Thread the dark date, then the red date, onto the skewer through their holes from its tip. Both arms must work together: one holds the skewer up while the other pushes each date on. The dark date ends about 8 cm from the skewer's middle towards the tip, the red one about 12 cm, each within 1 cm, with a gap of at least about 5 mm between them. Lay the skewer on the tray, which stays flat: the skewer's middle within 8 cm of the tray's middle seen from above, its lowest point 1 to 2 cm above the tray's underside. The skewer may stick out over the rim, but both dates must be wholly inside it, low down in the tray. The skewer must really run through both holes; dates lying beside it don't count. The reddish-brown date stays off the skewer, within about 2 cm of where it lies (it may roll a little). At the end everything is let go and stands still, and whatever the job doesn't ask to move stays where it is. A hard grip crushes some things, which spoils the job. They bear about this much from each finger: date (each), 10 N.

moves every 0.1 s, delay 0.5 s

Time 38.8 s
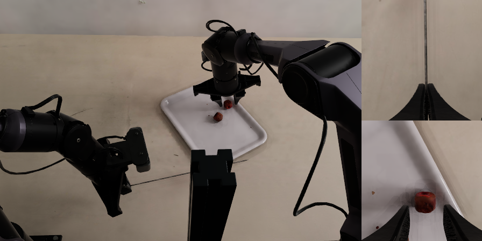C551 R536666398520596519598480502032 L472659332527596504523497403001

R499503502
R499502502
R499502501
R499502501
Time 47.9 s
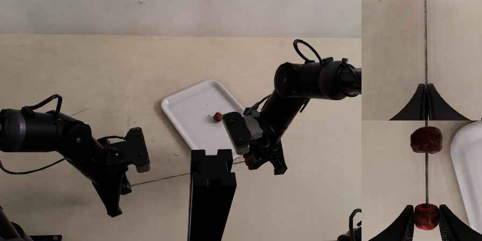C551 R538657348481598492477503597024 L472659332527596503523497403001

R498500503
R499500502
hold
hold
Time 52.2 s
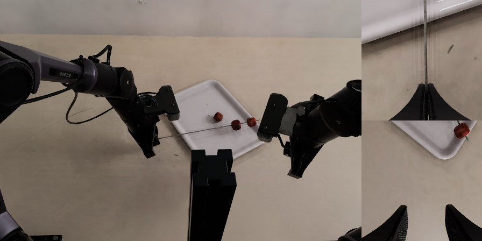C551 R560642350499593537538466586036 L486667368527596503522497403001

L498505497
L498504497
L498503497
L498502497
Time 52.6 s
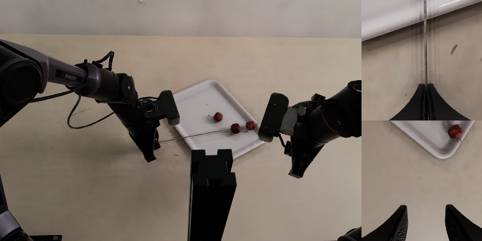C551 R560642351499593538538465586036 L486671368527596503522497402001

L498502497
L498502496
L498502497
L499501498
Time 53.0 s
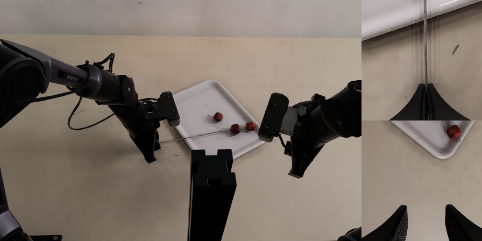C551 R560642351499593538539465586036 L486671368527596503522497402001

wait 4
L499501499499500500518
L500501499499500500518
L500500499499500500512
hold
hold
hold
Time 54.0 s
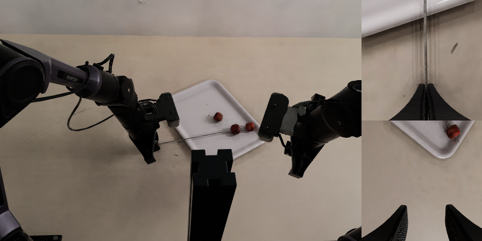C551 R560642351499593538538465586036 L485672367527596503522497403006

L500489500
L499479500
L492465498
L486453498
L475452494
L466456490
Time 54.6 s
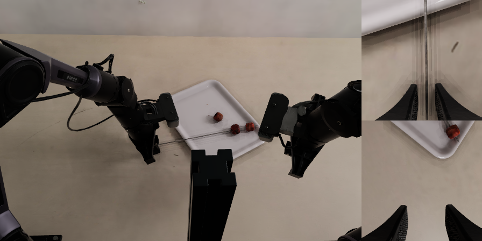C551 R560642351499593538538465586036 L485671367527596502523495403018

L467467489
L472476488
L484486492
L492492496
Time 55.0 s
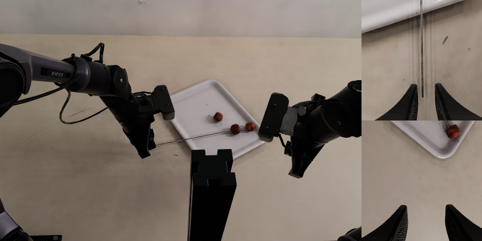C551 R560642351499593538538465586036 L481660366527596502523495403018

L497496498
L498497499
L498497500
L498496500
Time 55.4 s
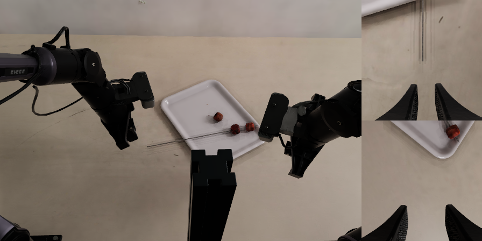C551 R560642351499593538538465586036 L472651363528596502524495403018

L498497500
L499498500
hold
hold
hold
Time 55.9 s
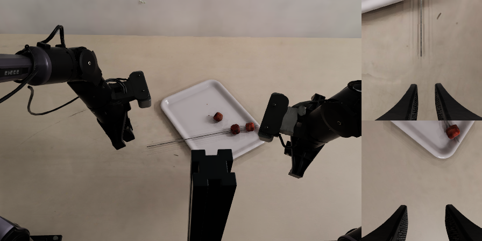C551 R560642351499593538538465586036 L472651363527596502523496403018

hold
hold
hold
hold
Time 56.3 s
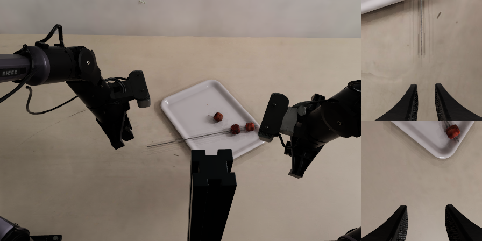C551 R560642351499593538538465586036 L471650363527596503523496403018

hold
hold
hold
hold
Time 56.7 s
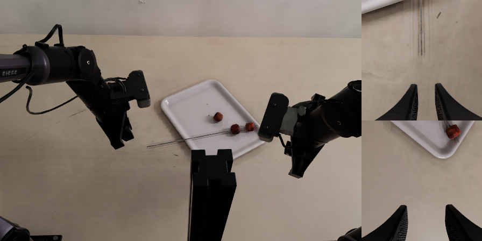C551 R560642351499593538538465586036 L471650363527596503523496403018

hold
hold
hold
hold
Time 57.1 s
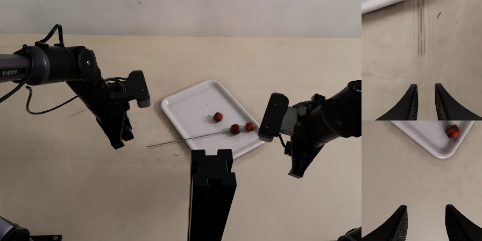C551 R560642351499593538538465586036 L471650363527596503523496403018

done
